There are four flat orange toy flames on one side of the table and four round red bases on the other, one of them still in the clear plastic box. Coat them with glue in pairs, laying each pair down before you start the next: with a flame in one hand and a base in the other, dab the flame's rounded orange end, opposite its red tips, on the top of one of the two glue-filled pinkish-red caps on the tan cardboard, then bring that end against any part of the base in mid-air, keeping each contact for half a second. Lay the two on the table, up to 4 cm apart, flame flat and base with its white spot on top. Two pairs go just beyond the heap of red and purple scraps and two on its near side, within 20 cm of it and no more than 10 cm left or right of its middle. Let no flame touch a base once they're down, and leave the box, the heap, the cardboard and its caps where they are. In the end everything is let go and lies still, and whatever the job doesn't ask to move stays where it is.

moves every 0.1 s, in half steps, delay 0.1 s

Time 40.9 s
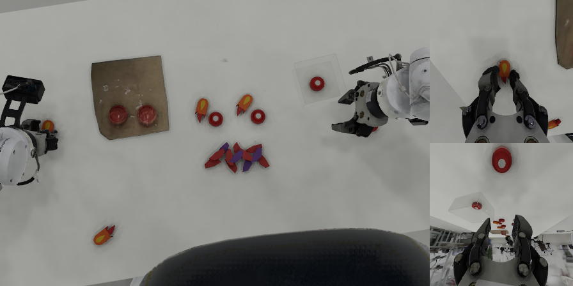C580 R567755310465594501495500400047e626651256 L413771303505594535599500486021e396643243

R621518497 L500502498500500500479
R577530495
R538540497
R506528496
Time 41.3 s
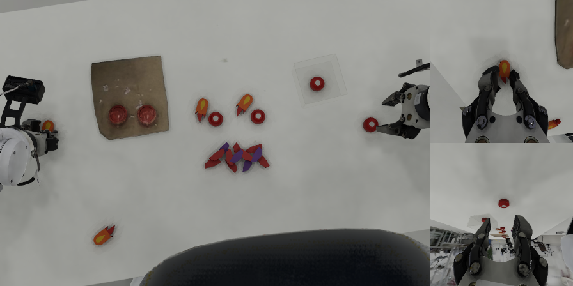C580 R583760310466594502495500400047e629650251 L413771303505594535599500486021e396643243

R500512498
hold
hold
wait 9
R494516500 L504484498
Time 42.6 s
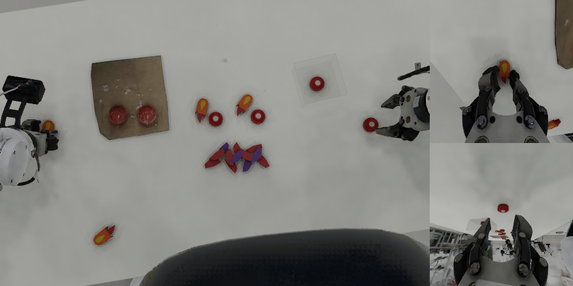C580 R583762309466594502494500400047e628652253 L413770303505594535599500486021e396641243

R488532499 L506464498
R486542497 L527454508494508502490
R488544497 L547456513488514503490
R492534497 L567464519482524505490
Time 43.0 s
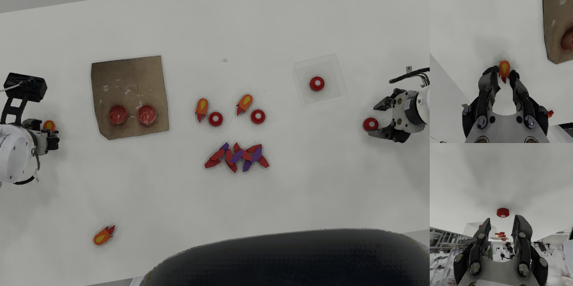C580 R580768309465594502494500400047e626654254 L418764303506595529598500481021e397638245

R496522498 L569474517475530506490
R500510500500498500460 L571480519475534508490
R502504500500498500460 L569484523475532510490
R504500500500500498466 L569490521477532512490
